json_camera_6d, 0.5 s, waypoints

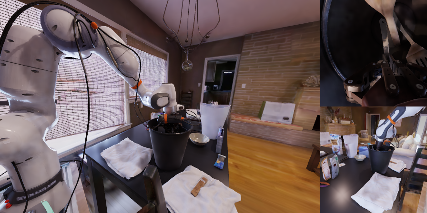R 90 193 679, 16 94 31, -95 6 29, 11. Camera 510, 1 -98 -22
{"arm": {"position": [0.090, 0.193, 0.679], "rotation": [-0.255, 0.342, -0.905, -0.954, 0.063, 0.293], "gripper": 0.011}}

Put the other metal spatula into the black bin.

{"arm": {"position": [0.092, 0.224, 0.686], "rotation": [-0.251, 0.357, -0.900, -0.951, 0.085, 0.299], "gripper": 0.000}}
